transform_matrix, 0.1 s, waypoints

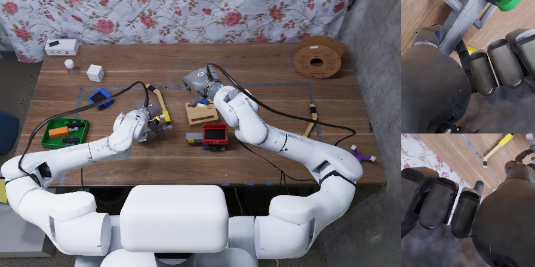R 503 -3 328, 21 9 -97, -95 -20 -23, 41, tips -57 -137 236, -54 -187 236, -23 -145 131, -4 -146 130, 13 -153 123. L 507 144 96, -15 12 -98, 98 13 -13, 19, tips -57 158 216, -59 188 216, -29 158 121, -10 158 117, 5 162 110. Camera -166 -42 1252, 50 1 -87, 1 -100 0
right matrix: 0.213 -0.953 0.214 0.503 -0.976 -0.198 0.088 -0.003 -0.041 -0.227 -0.973 0.328; gripper: 0.041; thumb: -0.057 -0.137 0.236; index: -0.054 -0.187 0.236; middle: -0.023 -0.145 0.131; ring: -0.004 -0.146 0.130; little: 0.013 -0.153 0.123
left matrix: -0.116 0.982 -0.148 0.507 0.984 0.134 0.117 0.144 0.135 -0.132 -0.982 0.096; gripper: 0.019; thumb: -0.057 0.158 0.216; index: -0.059 0.188 0.216; middle: -0.029 0.158 0.121; ring: -0.010 0.158 0.117; little: 0.005 0.162 0.110

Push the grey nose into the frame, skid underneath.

right matrix: 0.221 -0.950 0.223 0.499 -0.975 -0.210 0.072 -0.011 -0.021 -0.233 -0.972 0.307; gripper: 0.048; thumb: -0.058 -0.136 0.236; index: -0.054 -0.189 0.236
left matrix: -0.123 0.978 -0.167 0.499 0.985 0.141 0.101 0.139 0.122 -0.152 -0.981 0.081; gripper: 0.000
